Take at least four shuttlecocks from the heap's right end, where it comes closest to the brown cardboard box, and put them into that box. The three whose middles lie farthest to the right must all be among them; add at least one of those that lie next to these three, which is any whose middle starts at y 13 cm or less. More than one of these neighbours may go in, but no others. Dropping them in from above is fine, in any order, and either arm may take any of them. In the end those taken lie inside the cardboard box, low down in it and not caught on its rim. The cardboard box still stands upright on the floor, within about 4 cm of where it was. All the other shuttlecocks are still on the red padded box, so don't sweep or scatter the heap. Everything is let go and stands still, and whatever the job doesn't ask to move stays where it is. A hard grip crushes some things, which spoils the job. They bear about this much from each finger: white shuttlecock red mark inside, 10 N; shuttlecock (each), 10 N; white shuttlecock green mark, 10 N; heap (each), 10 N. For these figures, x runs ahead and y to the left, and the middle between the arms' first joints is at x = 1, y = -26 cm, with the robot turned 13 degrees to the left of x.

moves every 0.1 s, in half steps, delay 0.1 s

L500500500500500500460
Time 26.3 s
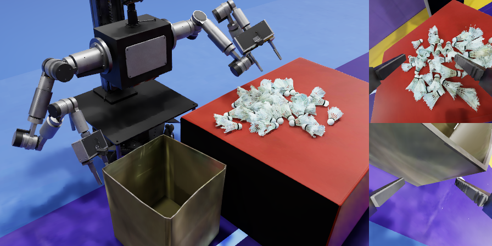C535 R424757513539583459477466409092e345742551 L593683615553565445415538462092e574698657

R501498496 L501496499499500499460
R501498496 L501496499499500499460
L500498500500500500469
L500498500500500500482
L499498499500500500493
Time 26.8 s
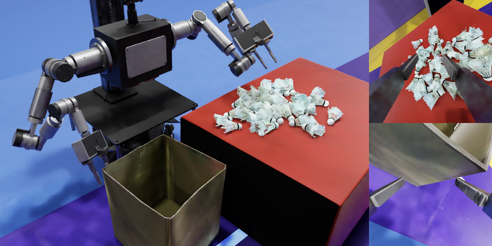C535 R424757513539583459477466409092e345742551 L593683615553565445415538462043e574698657

hold
hold
hold
L500502494501502499500e499500499
L496504483507508498500e495498493
L490508466515514498500e491492483
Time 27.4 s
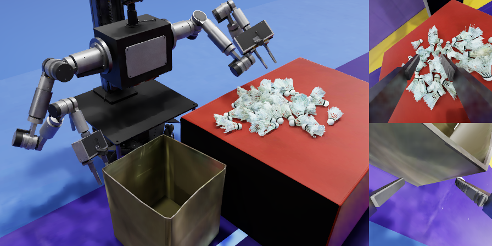C535 R424757513539583459477466409092e345742551 L593684613552566446415540466039e573697655

L484512450523522499500e485488472
L478516439528528499500e479484467
L472520428532534497500e476482461
L464526421535542497500e471480460
L456530418537546499500e467476456
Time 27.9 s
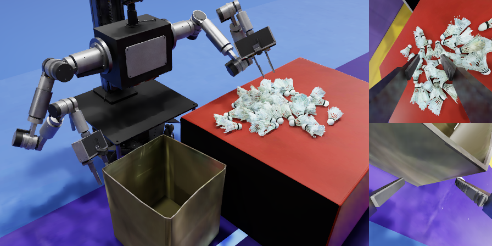C535 R424757513539583459477466409092e345742551 L587688599541577452411546498039e568694649

L447532419537550499500e464472456
L440534420537552499500e461470456
L438538426537552499500e459470456
L434540433533554500500e457470461
L433538443530552503500e459472465
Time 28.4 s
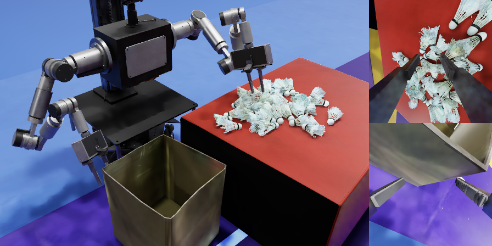C535 R424757513539583459477466409092e345742551 L571699576520592467428536559039e558687637

L434538453528548502500e461470469
L439534463524542500500e463474472
L445530471520536502500e467478477
L455526478516530504500e472480483
L467518486511522502500e480486487
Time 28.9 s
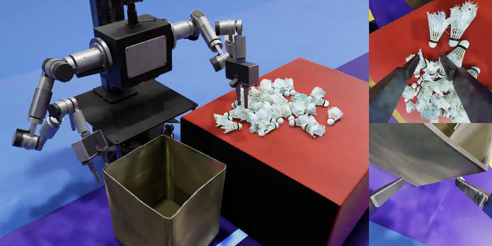C535 R424757513539583459477466409092e345742551 L557708568509598481453521586039e549681630

L481510494507512501500e487492493
L493502499e494496497
hold
hold
hold
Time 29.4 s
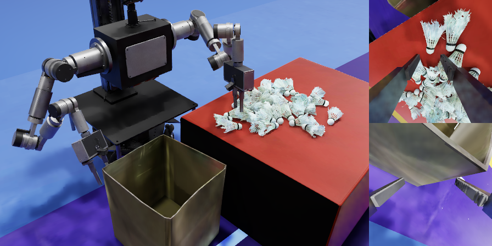C535 R424757513539583459477466409092e345742551 L554709566507599485460517590039e547682630

hold
L505542491500510500500e506526505
L513620477500530500500e512576519
L512640481501532501500e512586525
L504576493501514501500e506546514
L501516499
hold
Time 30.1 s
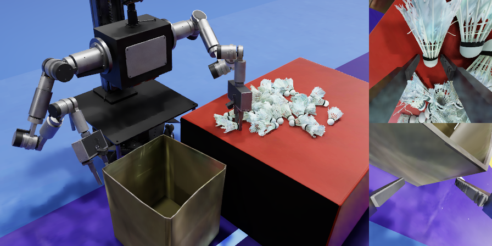C535 R424757513539583459477466409092e345742551 L555730563503599484476516596039e549692632

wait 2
L500500500500500500495
L500500500500500500495
L500500500500500500495
L500500500500500500495
L500500500500500500495
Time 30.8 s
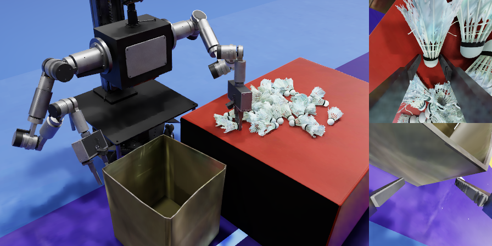C535 R424757513539583459477466409092e345742551 L555730563503599484476516596033e549692632

L500500500500500500495
L500500500500500500495
L500500500500500500495
L500500500500500500495
L500500500500500500495
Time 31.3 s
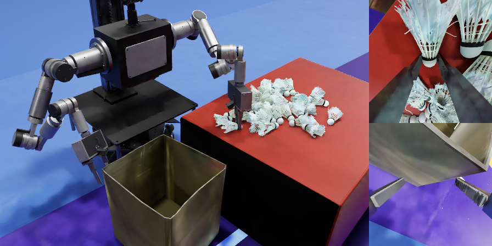C535 R424757513539583459477466409092e345742551 L555730563503599484476516596025e549692632

L500500500500500500495
L500500500500500500495
L500500500500500500495
hold
hold
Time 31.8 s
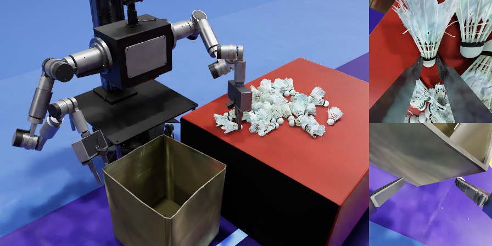C535 R424757513539583459477466409092e345742551 L555730563503599484476516596021e549690632

L500500500500500500507
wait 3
L499464504e501478496
L496396516e502434486
L495380520e502424486
L496436510e500460494
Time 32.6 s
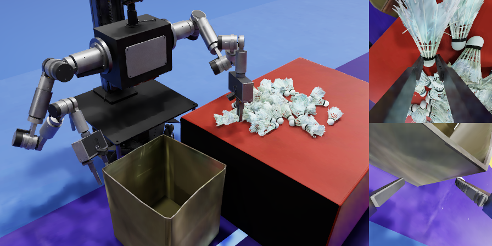C535 R424757513539583459477466409092e345742551 L556713565504598483476517596021e549685631

L499486501
hold
hold
hold
L487502488497502500500e496502499
L453504457490508502500e484502491
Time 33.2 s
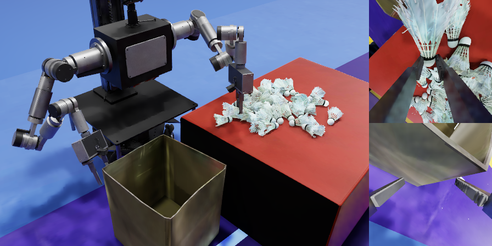C535 R424757513539583459477466409092e345742551 L555712565504598483476518596021e547680629

L407504417480514506500e468500484
L363504392474518511500e457500479
L328500385469522515500e448500477
L307492393470524518500e442498477
L302486410473522521500e443496480
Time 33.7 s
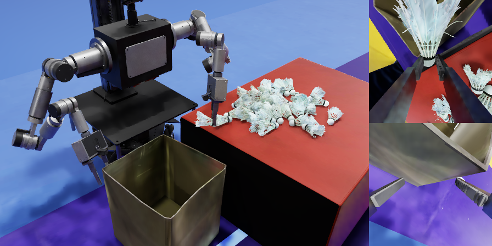C535 R424757513539583459477466409092e345742551 L523712541491592463488536592021e539680626

L317480432475518521500e448494482
L354480455481514518500e460496487
L410488477491510510500e474496493
L464496492496504504500e487496496
L493500499
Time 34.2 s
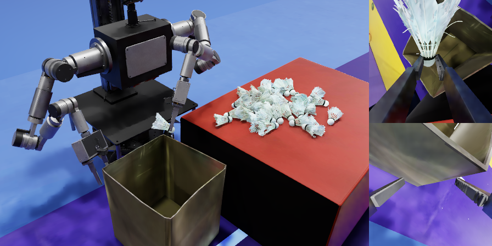C535 R424757513539583459477466409092e345742551 L486708528473582450493550587021e529680622

hold
hold
hold
L501500499500500500529
L500500500500500500529
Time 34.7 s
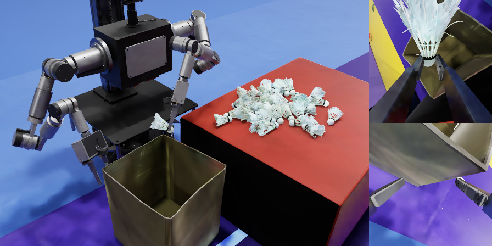C535 R424757513539583459477466409092e345742551 L485708528472582450493550586025e529680622

L500500500500500500519
L500500500500500500506
hold
hold
hold
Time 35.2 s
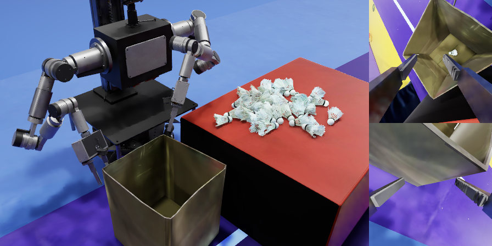C535 R424757513539583459477466409092e345742551 L485708528472582450493550586049e529680622

hold
L509500502503498500500e499496499
L534504513508494497500e503494500
L569510528515488492500e509494502
L597512546522482488500e513496504
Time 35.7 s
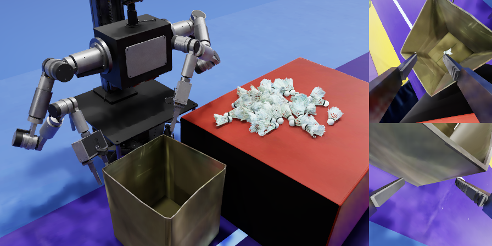C535 R424757513539583459477466409092e345742551 L490709530475585453491546588049e529680622

L614512562526478486500e516496504
L624510578531476487500e519496506
L627508592534474490500e520496505
L619502601534474490500e519496506
L606498606535474491500e517494505
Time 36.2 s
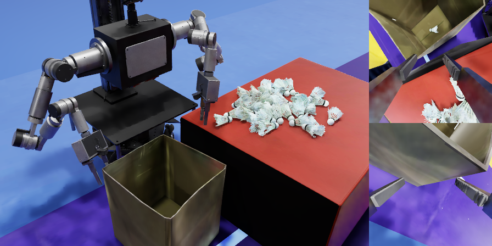C535 R424757513539583459477466409092e345742551 L521712550493597475476522594049e534679624

L589494604532476494500e516494506
L567490592527482497500e514496505
L548490572521486498500e510496504
L526494543513490498500e504496501
L511498515e501498501
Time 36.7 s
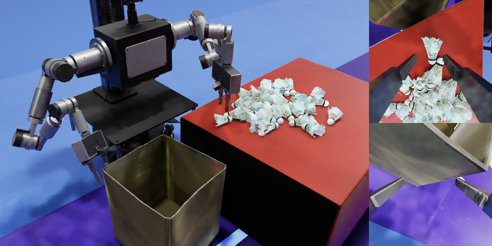C535 R424757513539583459477466409092e345742551 L540711572499600499460501592049e537678625

L503500503
hold
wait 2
L501524499e503518503
L506578497500502500500e505564510
L504620501501504501500e502598518
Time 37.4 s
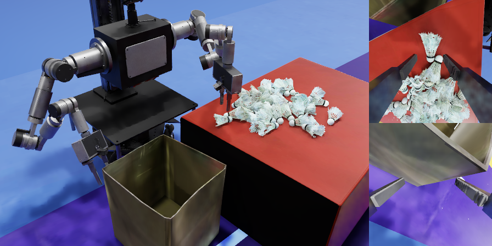C535 R424757513539583459477466409092e345742551 L541717573500600500460500592049e538682626

L500604506501504501500e499582518
L499548504e499540510
L499510501
hold
hold
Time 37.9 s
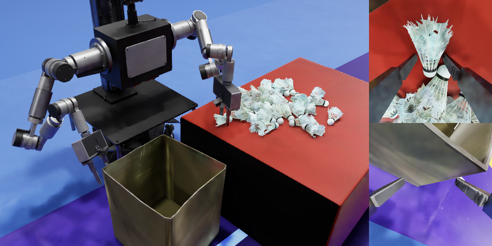C535 R424757513539583459477466409092e345742551 L541730574499600501461499592049e538694628

hold
L500500500500500500495
L500500500500500500495
L500500500500500500495
L500498500500500500495
L500500500500500500495
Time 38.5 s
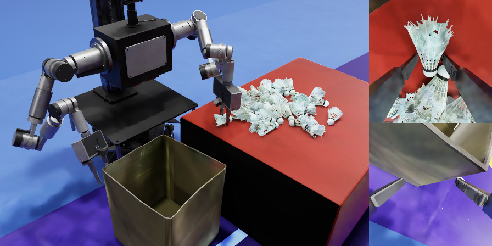C535 R424757513539583459477466409092e345742551 L541730574499600501461499592043e538694628

L500500500500500500495
L500500500500500500495
L501500499500500500495
L500500500500500500495
L500500500500500500495
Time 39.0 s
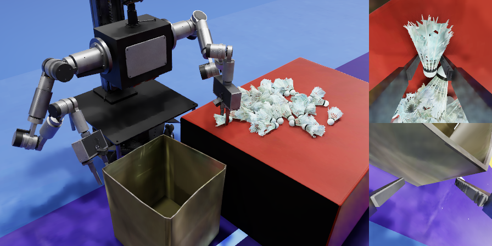C535 R424757513539583459477466409092e345742551 L541730574499600501461499592036e538694628

L500500500500500500495
L500500500500500500495
L500500500500500500495
L500500500500500500495
L500500500500500500495
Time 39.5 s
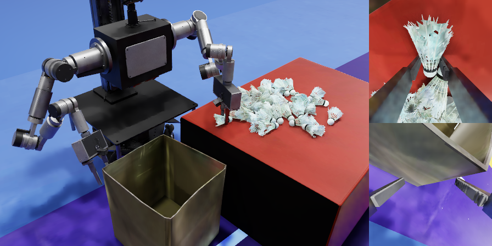C535 R424757513539583459477466409092e345742551 L541730574499600500461499592029e538694628

L500500500500500500495
L500500500500500500495
L500500500500500500495
L500500500500500500495
L500500500500500500495
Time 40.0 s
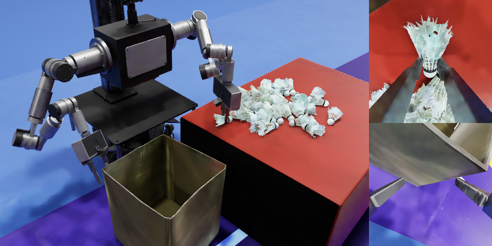C535 R424757513539583459477466409092e345742551 L541730574499600500461499592022e538694628

L500500500500500500495
hold
hold
L498464496500500500507e500470492
L491396492e495414479
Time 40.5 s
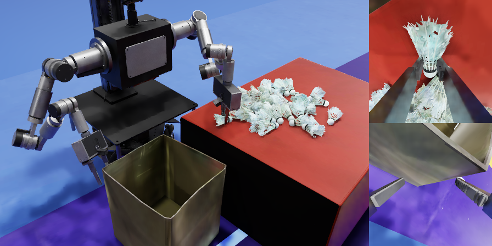C535 R424757513539583459477466409092e345742551 L542729574499600501461499592020e538692628

L487380493e489402479
L491436498e493448490
L497486500
hold
hold
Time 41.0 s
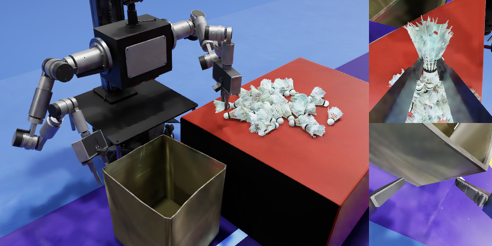C535 R424757513539583459477466409092e345742551 L540712573500600500461500592020e536679625

hold
L494502492497502500500e500500500
L480502468489508500500e496500499
L459504438480516501500e491500498
L437502412473522503500e488496495
L414498396468526503500e486496495
L392492393463530504500e484498494
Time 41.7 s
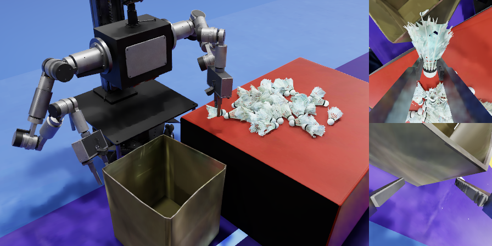C535 R424757513539583459477466409092e345742551 L530713558498599484473515595020e535679624

L373488396462532509500e481500494
L363484406465534511500e481500494
L361482421468532511500e481498494
L367480437471528511500e484500496
L382482457475524512500e489502498
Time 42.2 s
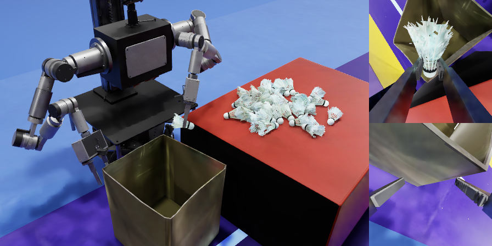C535 R424757513539583459477466409092e345742551 L493708532479586454499547588020e530679622

L410486474482518511500e491504498
L447492487490512505500e493502499
L480496495496504502500e496500499
L496498499
hold
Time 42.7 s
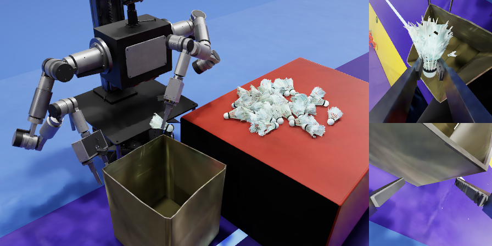C535 R424757513539583459477466409092e345742551 L480706528470581449504554584020e528679622

hold
hold
L500500500500500500518
L500500500500500500518
L500500500500500500511
hold
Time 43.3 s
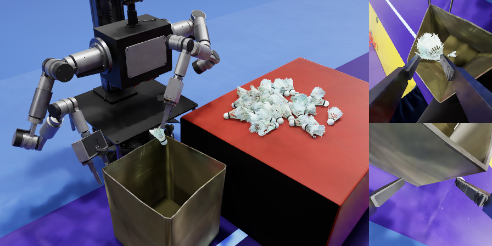C535 R424757513539583459477466409092e345742551 L480706528470581449504554584038e528679622

hold
hold
hold
hold
hold
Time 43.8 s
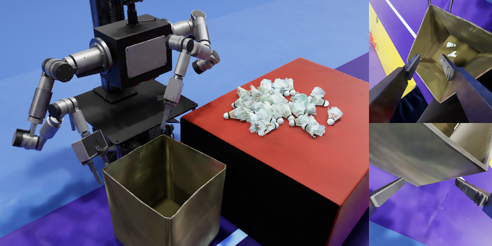C535 R424757513539583459477466409092e345742551 L480706528470581449504554584038e529679622

L509504505501500499500e503500500
L536512520508498494500e513500504
L574522541517494491500e524500506
L606526562525492488500e537504510
L628528580529490486500e546504515
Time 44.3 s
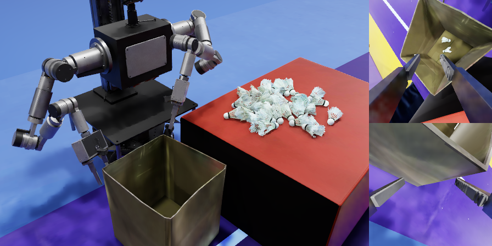C535 R424757513539583459477466409092e345742551 L490710535475586456505546588038e532680623

L640524596532490483500e553504519
L647518611535490483500e556504522
L644508622533490484500e555504523
L634500623532490486500e552504526
L617494618531492487500e546500524
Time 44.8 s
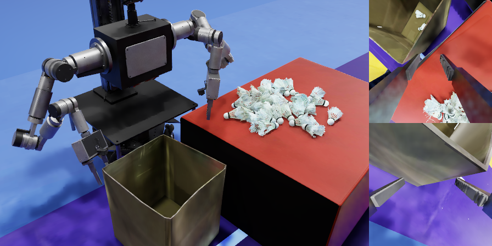C535 R424757513539583459477466409092e345742551 L527714563492598483501518598038e545681628

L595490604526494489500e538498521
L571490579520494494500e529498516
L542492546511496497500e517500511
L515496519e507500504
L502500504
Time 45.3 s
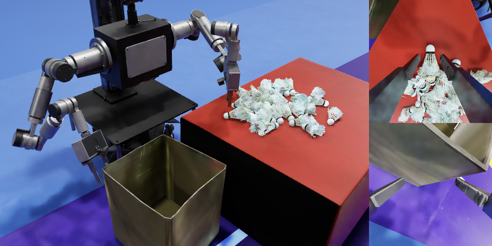C535 R424757513539583459477466409092e345742551 L546712583499600500497500600038e553683633

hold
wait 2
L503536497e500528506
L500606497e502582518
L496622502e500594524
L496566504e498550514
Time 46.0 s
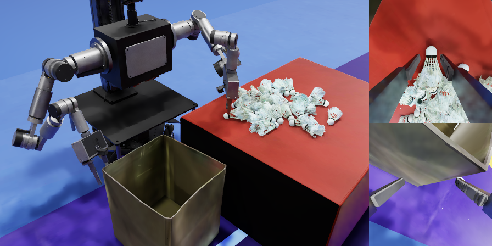C535 R424757513539583459477466409092e345742551 L545729583499600501497499600038e554690635

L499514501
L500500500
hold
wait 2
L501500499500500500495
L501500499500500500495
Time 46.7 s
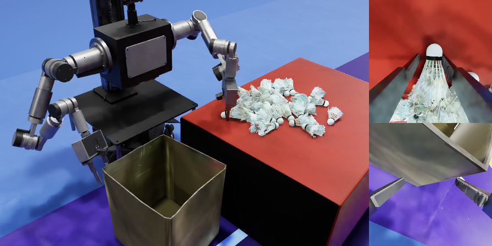C535 R424757513539583459477466409092e345742551 L545730583499600501498499600036e553695636

L500500500500500500495
L500500500500500500495
L500500500500500500495
L500500500500500500495
L500500500500500500495
